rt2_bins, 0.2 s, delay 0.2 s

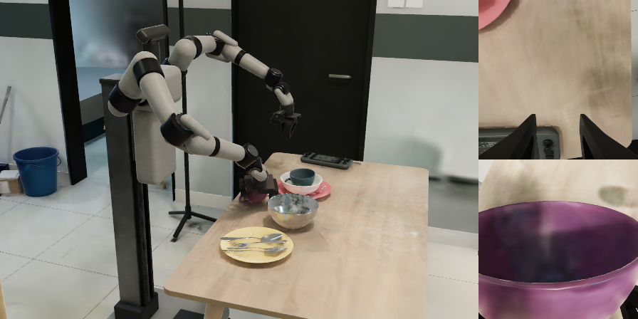R 360 65 37, -23 46 -86, 89 45 0, 89. L 369 412 172, -1 0 -100, -98 18 1, 31. Camera 921 -1650 840, -32 88 -34, 94 35 0

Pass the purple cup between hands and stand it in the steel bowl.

0 128 128 128 128 128 128 137 128 128 128 128 128 128 163
